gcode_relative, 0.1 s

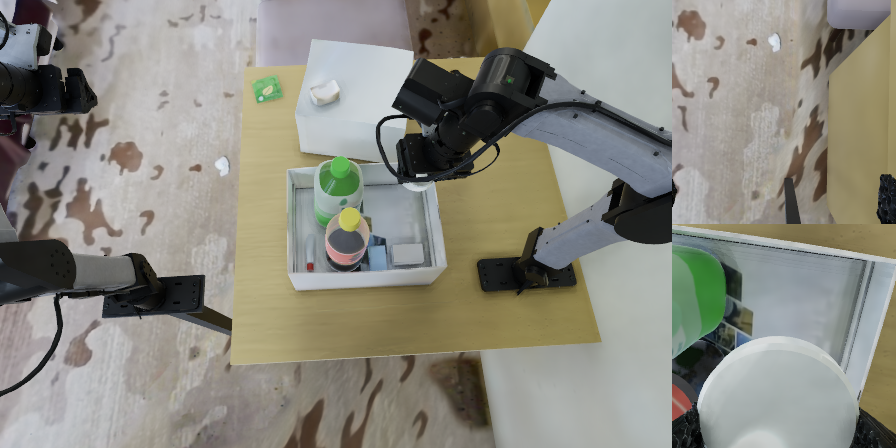R 133 -144 232, 7 19 -98, 10 -98 -18, 63. L 274 446 303, 47 0 -88, 1 -100 0, 94. Camera -178 9 841, 35 -1 -94, -6 -100 -1

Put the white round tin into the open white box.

T1 G91 G1 X-4.8 Y2.5 Z-22.7 A0.0 B0.1 C-0.2 S47.7
